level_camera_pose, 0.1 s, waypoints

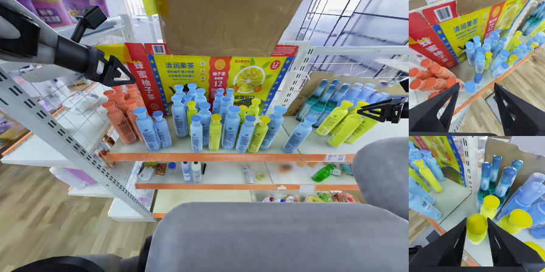R 642 307 442, -50 50 71, 82 2 57, 39. L -226 150 375, 44 64 63, 82 0 -58, 69. Base. Camera 494, 0 72 69, 100 0 0
R660577360450550571582502557039 L444538344544564563582500442069 B500500500

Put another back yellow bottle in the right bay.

R669578361462546580590501543000 L443538344544564562581500442070
